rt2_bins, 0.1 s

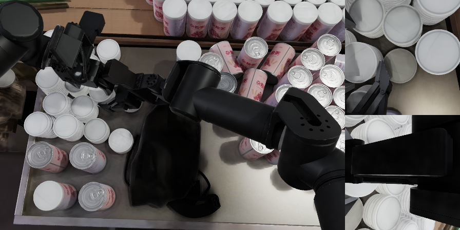R 456 202 26, 14 80 -58, 99 -17 0, 64. L 457 225 70, 0 0 -100, -20 -98 0, 77. Camera 164 3 794, 29 1 -96, 4 -100 0

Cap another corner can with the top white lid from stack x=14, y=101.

0 128 128 128 128 128 127 114 128 127 123 128 128 128 70
